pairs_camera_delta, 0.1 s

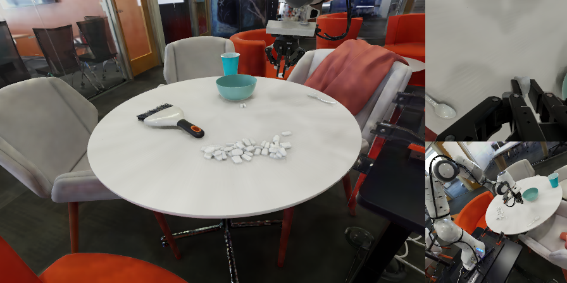R 244 -245 792, 2 80 60, -93 -20 30, 16. Camera 371, -7 -83 -55

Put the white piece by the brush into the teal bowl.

position x=-32 y=-10 z=+27 rotation rx=+0.1 ry=-4.4 rz=-4.2 grip=-16
